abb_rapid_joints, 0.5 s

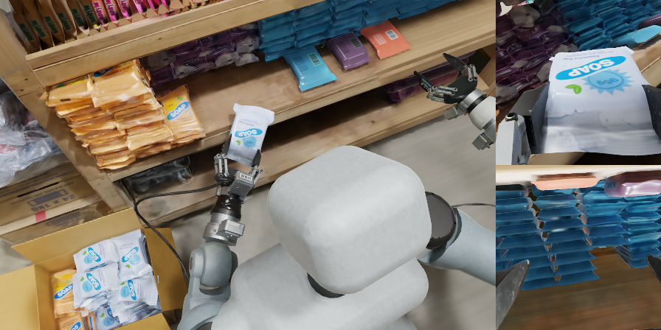R joints -149 55 107 117 -97 -8 33, 320 -545 655, 99 10 -1, -10 99 1, 101. L joints 81 -67 -5 -143 12 15 12, 372 -50 607, 74 -67 11, -58 -71 -39, 69. Camera -57 180 1458, 39 -22 -90, -49 -87 0
T_ROB_R: MoveAbsJ [-148.6,55.1,106.7,117.1,-97.1,-8.0,32.7], vmax, fine, tool0;
T_ROB_R: g_MoveTo 100.6;
T_ROB_L: MoveAbsJ [80.5,-67.3,-4.6,-142.6,11.5,15.4,12.1], vmax, fine, tool0;
T_ROB_L: g_MoveTo 69.0;

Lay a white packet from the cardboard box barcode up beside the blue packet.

T_ROB_R: MoveAbsJ [-148.6,54.9,106.8,116.9,-97.1,-7.9,32.7], vmax, fine, tool0;
T_ROB_R: g_MoveTo 101.4;
T_ROB_L: MoveAbsJ [68.3,-59.0,3.1,-142.4,37.3,15.8,13.6], vmax, fine, tool0;
T_ROB_L: g_MoveTo 27.9;
